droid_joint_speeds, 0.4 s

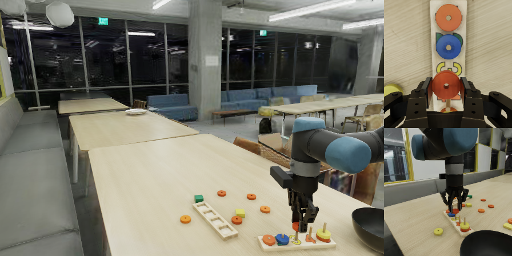R joints -210 -86 127 -131 -90 -80, 432 -98 74, 0 0 -100, 76 -65 0, 33. Camera 188 569 509, 70 -68 -23, -70 -71 -1

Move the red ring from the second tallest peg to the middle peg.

[0.00, 0.00, 0.00, 0.00, 0.00, 0.00, 1.00]
